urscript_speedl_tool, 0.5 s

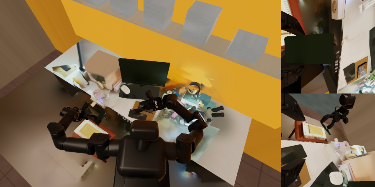R -58 1166 589, -81 57 11, 42 43 80, 108. L -406 1314 532, 64 77 -1, 59 -50 -64, 84. Camera 1334, -1 85 53, 100 1 0

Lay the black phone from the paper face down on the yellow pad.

speedl(in_tool([-0.043, 0.023, 0.015, -0.15, -0.37, -0.13]), a=5) # right
rq_move(0) # right
speedl(in_tool([-0.108, -0.102, 0.005, 0.31, -0.20, -0.08]), a=5) # left
rq_move(104) # left
